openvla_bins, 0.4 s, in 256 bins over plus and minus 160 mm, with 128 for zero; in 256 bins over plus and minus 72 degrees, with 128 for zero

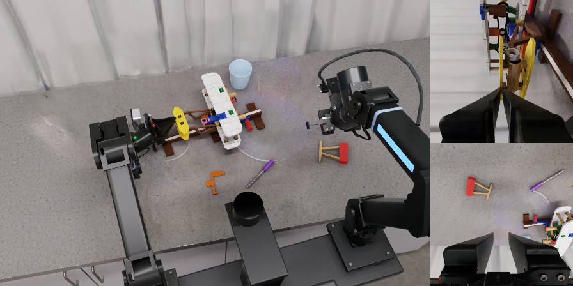R 294 -46 1073, -7 13 99, -98 15 -9, 24. L -126 -69 1268, 77 -53 35, -1 54 84, 3. Camera 1146, 0 -52 -85

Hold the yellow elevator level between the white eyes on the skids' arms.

128 128 128 128 128 128 69 129 128 129 128 128 128 0
